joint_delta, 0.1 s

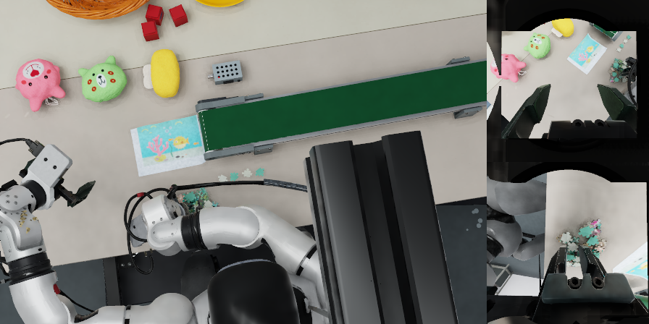R joints -98 26 84 46 13 75 73, 186 108 20, -2 -22 -98, 98 20 -6, 18. L joints -61 95 -46 18 -47 28 -71, 300 279 155, 40 -49 -77, -77 -64 1, 76. Camera 89 7 1240, 15 -3 -99, -18 -98 0

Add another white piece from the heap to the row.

R500500500500500499500494 L500500500500500500500499
